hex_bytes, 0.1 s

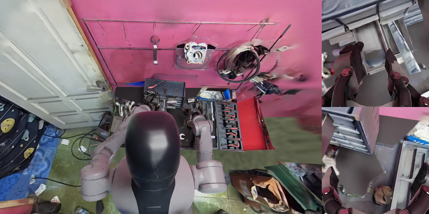R 204 1094 489, -14 57 81, 99 0 17, 121. L -45 1105 516, 29 72 63, 90 1 -43, 31. Camera 1283, 0 91 41, 100 0 0

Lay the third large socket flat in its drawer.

80080080080080080000080D7FB80D82C8DA82AFFF
